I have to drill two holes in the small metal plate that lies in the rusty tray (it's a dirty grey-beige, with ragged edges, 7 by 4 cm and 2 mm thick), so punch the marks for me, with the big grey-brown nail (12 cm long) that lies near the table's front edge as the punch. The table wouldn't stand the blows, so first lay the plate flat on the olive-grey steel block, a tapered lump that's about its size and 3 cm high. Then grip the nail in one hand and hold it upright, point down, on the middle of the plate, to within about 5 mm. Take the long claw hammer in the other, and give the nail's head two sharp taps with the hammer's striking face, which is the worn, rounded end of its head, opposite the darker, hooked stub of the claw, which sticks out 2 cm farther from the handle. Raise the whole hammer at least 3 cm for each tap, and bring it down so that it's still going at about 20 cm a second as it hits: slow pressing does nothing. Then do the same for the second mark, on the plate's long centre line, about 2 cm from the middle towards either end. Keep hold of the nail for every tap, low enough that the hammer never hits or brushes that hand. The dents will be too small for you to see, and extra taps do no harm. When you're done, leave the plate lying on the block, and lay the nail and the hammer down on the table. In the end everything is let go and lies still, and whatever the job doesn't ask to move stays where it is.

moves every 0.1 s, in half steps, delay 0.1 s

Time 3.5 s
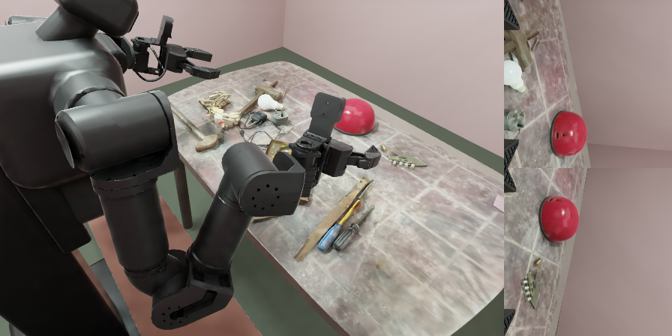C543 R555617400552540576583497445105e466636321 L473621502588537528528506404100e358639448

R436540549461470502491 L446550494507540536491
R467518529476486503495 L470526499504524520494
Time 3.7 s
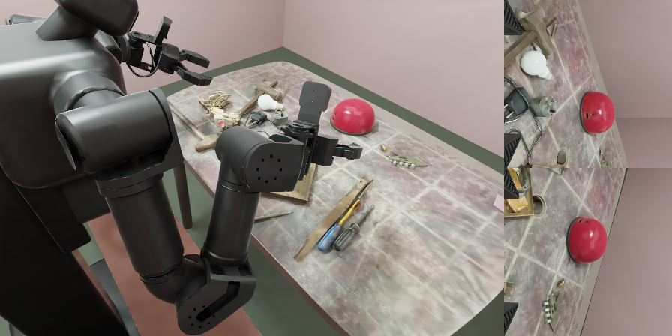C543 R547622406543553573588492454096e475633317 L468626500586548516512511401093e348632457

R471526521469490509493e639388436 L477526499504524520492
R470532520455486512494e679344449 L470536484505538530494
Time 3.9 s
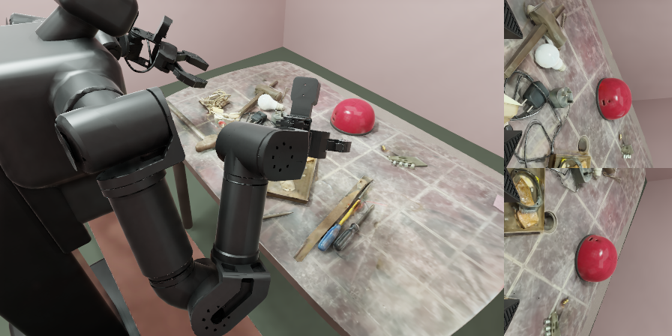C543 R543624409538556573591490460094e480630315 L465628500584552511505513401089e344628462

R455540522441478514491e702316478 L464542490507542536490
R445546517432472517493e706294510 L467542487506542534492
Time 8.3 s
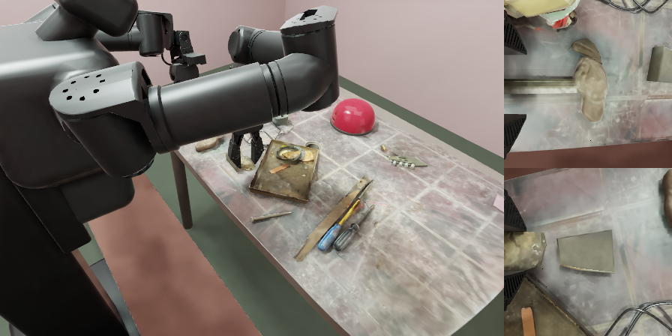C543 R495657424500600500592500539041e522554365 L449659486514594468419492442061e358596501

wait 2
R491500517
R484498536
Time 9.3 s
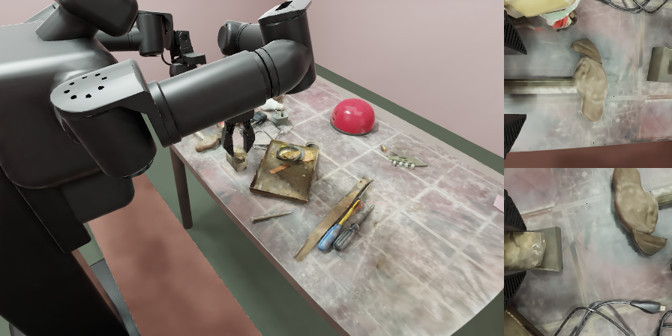C543 R489660440500600501592500539041e515556380 L449659486514594468419492442061e358596501

R498530501
R498522499
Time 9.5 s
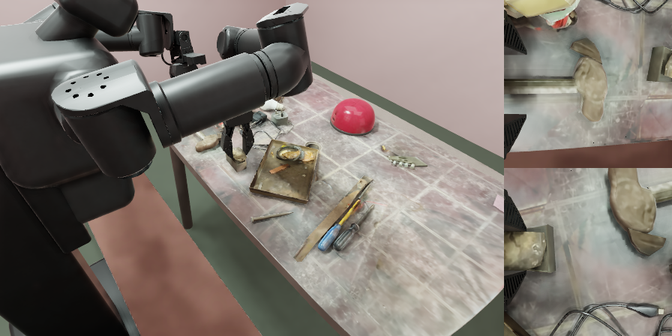C543 R489663441500600500592499539041e515558382 L449659486514594468419492442061e358596501

R498510499500500500519
R498504499500500500519
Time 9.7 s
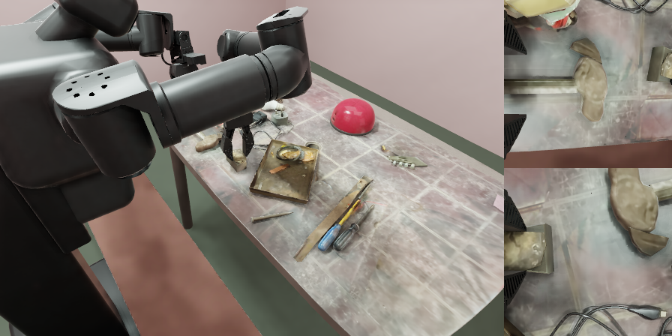C543 R488665441500600500592500539042e514559382 L449659486514594468419492442061e358596501

R499480496500500500515
R500458494500500500506
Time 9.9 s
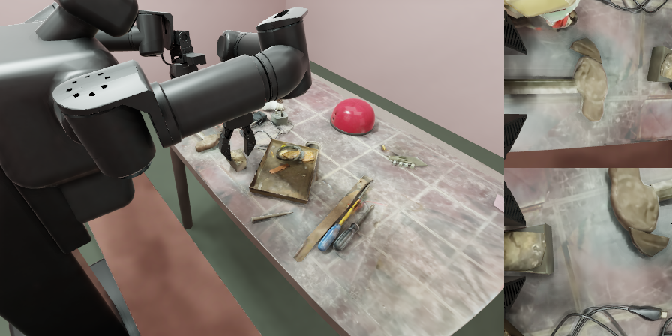C543 R488665441500600500592499539053e514559382 L449659486514594468419492442061e358596501

R512434471506518498500
R521424447509536495500
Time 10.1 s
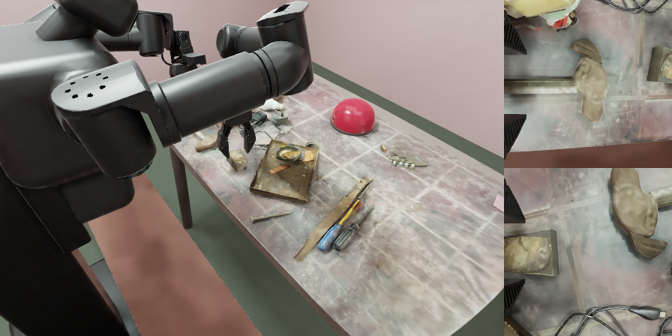C543 R488660439500600501593500536058e516556379 L449659486514594468419492442061e358596501

R529444437511550495500
R526466435515556493500e540490391
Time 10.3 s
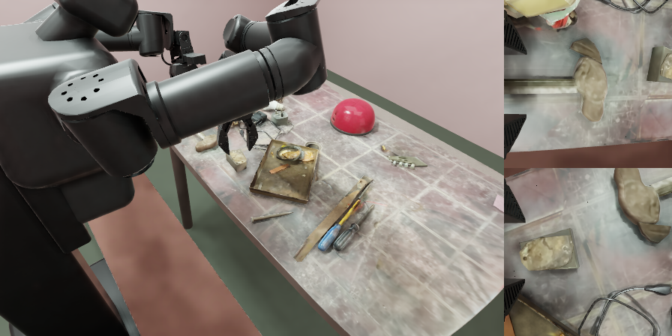C543 R489654435502600503596498526058e518552374 L449659486514594468419492442061e358596501

R524486430513558494500e536512386
R518494430513558496500
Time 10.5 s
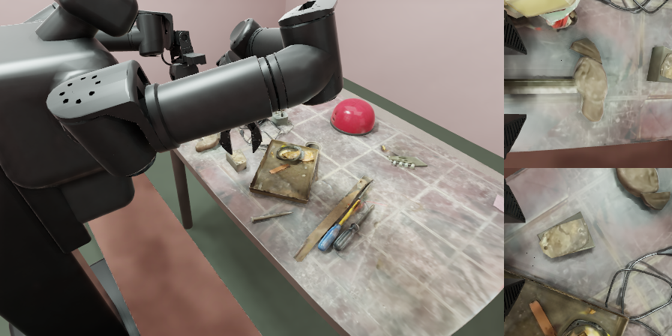C543 R493650429506599508600493505058e522550363 L449659486514594468419492442061e358596501

R518502428513558496500
R516506428511558496500
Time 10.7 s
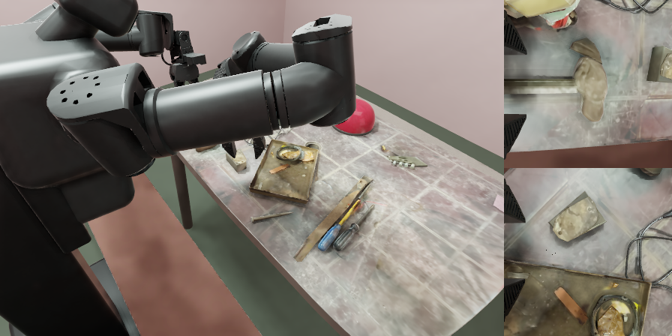C543 R495649423511599512598491483058e525552352 L449659486514594468419492442061e358596501

R516510428511560496494
R516514428513560496494
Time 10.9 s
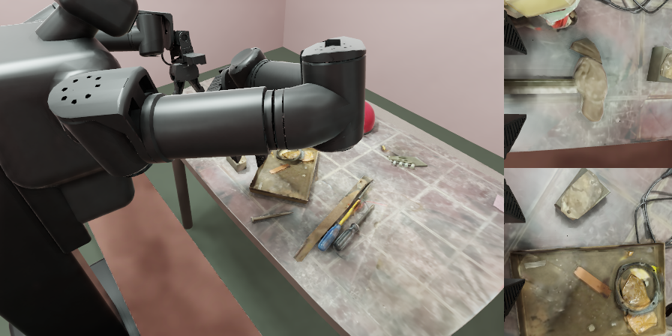C543 R498649416516598514592490462058e526555341 L449659486514594468419492442061e358596501

R516518428514558498493
R515522426514558498500
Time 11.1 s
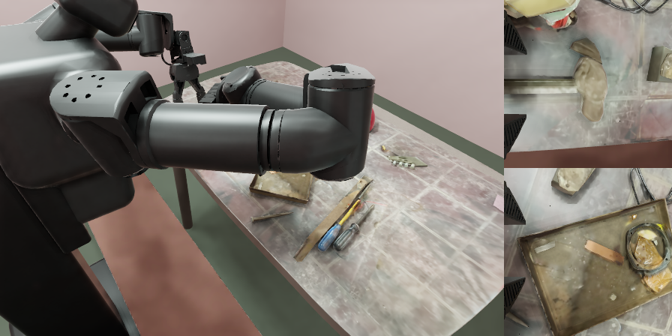C543 R501649410522596515581491442054e526559332 L449659486514594468419492442061e358596501

R521528425513560496495
R520534421512558498500
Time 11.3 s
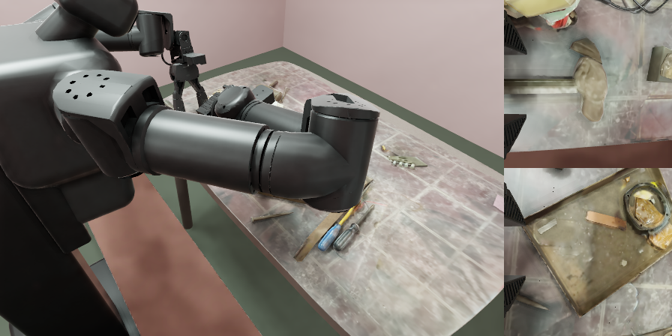C543 R504651401529594515562494421051e524565321 L449659486514594468419492442061e358596501

R518536428508550500495
R518536436506542500500
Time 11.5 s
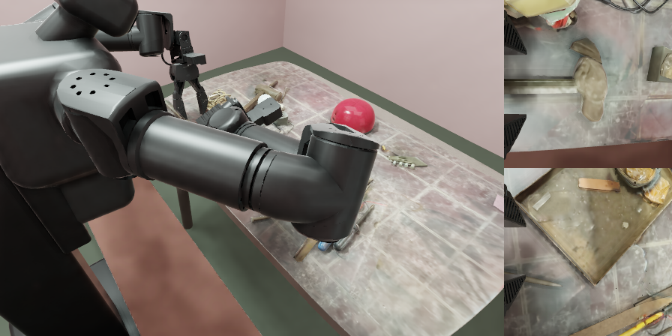C543 R507654394533593514544497410048e522569314 L449659486514594468419492442061e358596501

R515532454504526501500
R514528462502516499500
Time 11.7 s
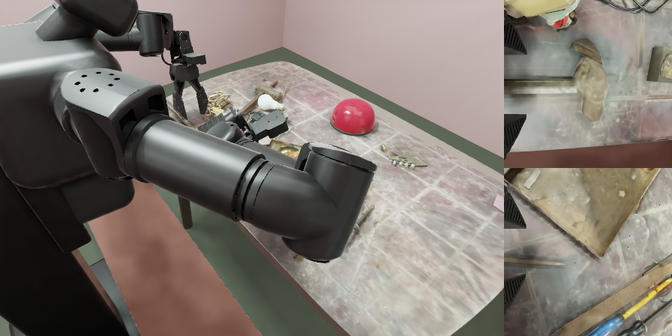C543 R509656390535593512534499406047e521572311 L449659486514594468419492442061e358596501

R509516481502508499500
R501510491
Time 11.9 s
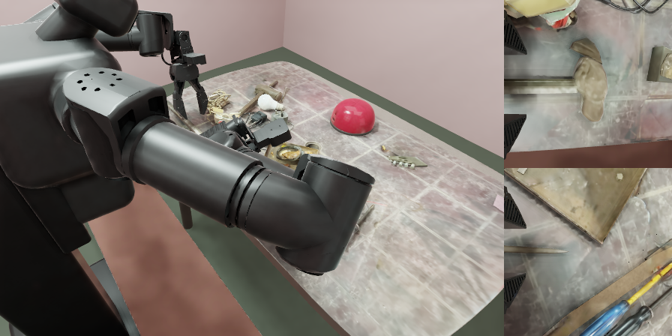C543 R511659386537592511529500404046e519573308 L449659486514594468419492442061e358596501

hold
hold
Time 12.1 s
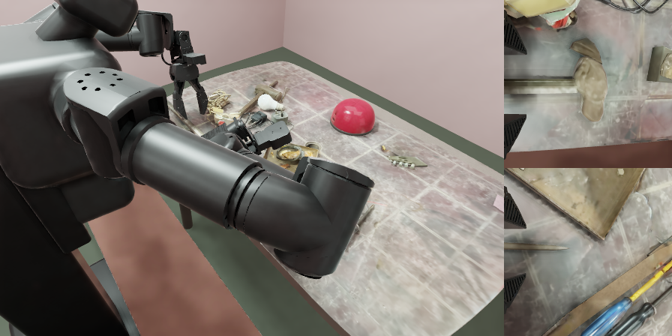C543 R511660385536593511527500404046e519573307 L449659486514594468419492442061e358596501

hold
R511512507500500500494 L503512489500500500492
R521522514500502500494 L508524477500500500492
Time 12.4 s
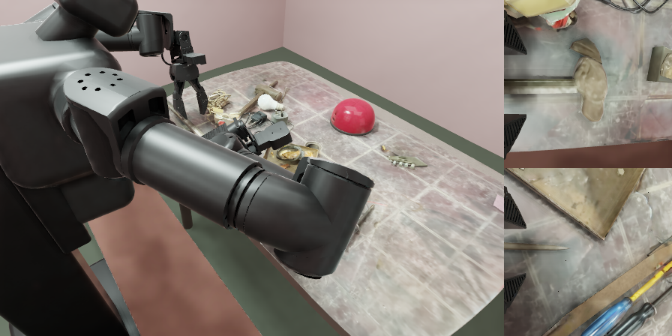C543 R511660386536593511527500404045e519573307 L450659486514594468419492442060e358596501

R521534514498504501482 L506540471498500501478
R516542512500504500484 L503548476498498501482
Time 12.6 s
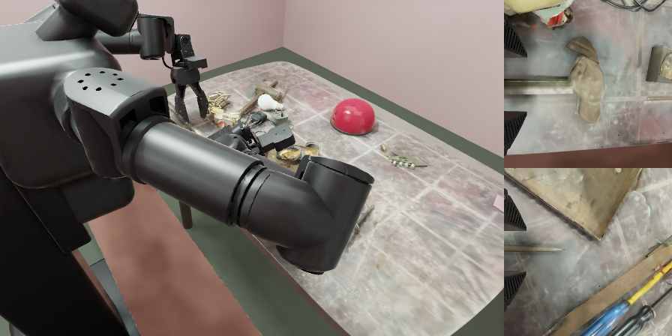C543 R514663387536593510526500404040e520574309 L451662484514594468419492441053e359598500

R508542506500502500487 L498546488499498502486
R502538499498500501494 L498540494501500502494
